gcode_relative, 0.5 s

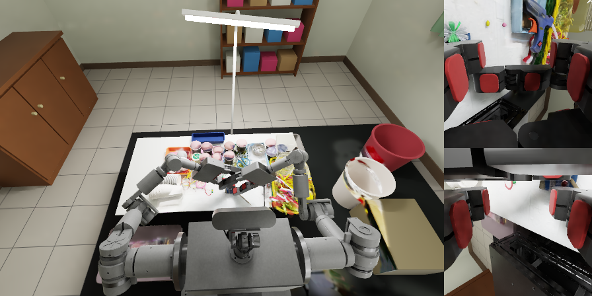R 426 6 81, 0 72 -70, 1 -70 -72, 106. L 477 -68 89, 1 -82 -58, -1 -58 82, 106. Camera -127 54 1184, 62 -2 -79, -4 -100 -1

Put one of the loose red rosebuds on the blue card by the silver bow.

T1 G91 G1 X-0.3 Y5.1 Z-0.2 A0.0 B0.0 C0.0 S105.6
T2 G91 G1 X-0.4 Y5.1 Z-0.2
